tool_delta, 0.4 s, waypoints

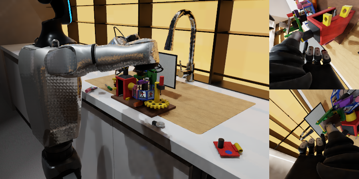R 12 167 861, 53 73 44, 5 49 -87, 24, tips -6 -76 142, -4 -115 143, 3 -82 91, 19 -84 92, 32 -91 85. L -45 238 969, 62 26 -74, 77 -1 64, 28, tips -4 81 138, -2 124 140, 6 89 85, 19 95 85, 32 100 78. Camera 378, 0 33 94, 100 0 0

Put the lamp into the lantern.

R500500500500500500504t500500500i500500500 L499500479500499500505t500501500i500500500m500500500r500500500
